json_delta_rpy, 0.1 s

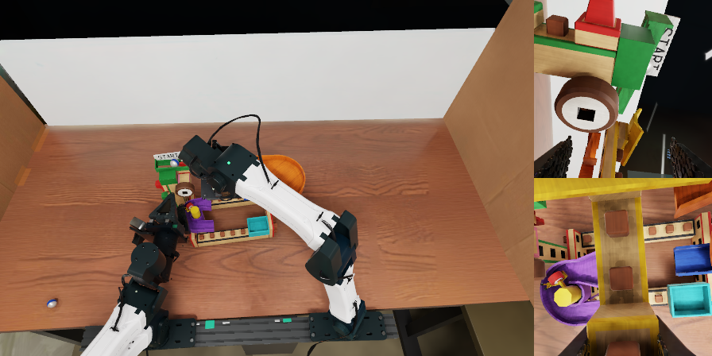R 300 65 263, 44 12 -89, 9 -99 -8, 31. L 274 187 234, 99 -11 5, -3 17 98, 62. Camera -150 -30 964, 56 -2 -83, -4 -100 0

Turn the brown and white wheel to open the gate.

{"right": {"position": {"x": 0.3, "y": -0.2, "z": -1.3}, "rotation": {"roll": -0.1, "pitch": 0.1, "yaw": 0.0}, "grip": 0.00}, "left": {"position": {"x": 0.9, "y": -1.0, "z": -1.8}, "rotation": {"roll": -0.1, "pitch": 0.3, "yaw": 0.3}}}
